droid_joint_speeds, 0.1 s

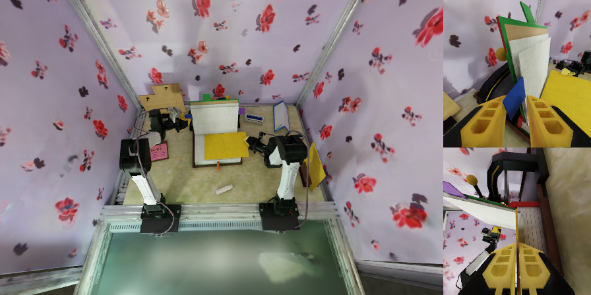R joints 3 122 34 79 -50 80, 399 -157 79, 59 80 -10, -2 -11 -99, 3. L joints 2 109 63 27 57 13, 480 181 189, 54 -82 -19, -82 -56 6, 27. Camera -167 -2 963, 50 -1 -86, -2 -100 0

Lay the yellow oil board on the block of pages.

[0.04, -0.26, -0.01, -0.22, 0.03, 0.03, 1.00, 0.00, 0.00, 0.00, 0.00, 0.00, 0.00, 0.72]
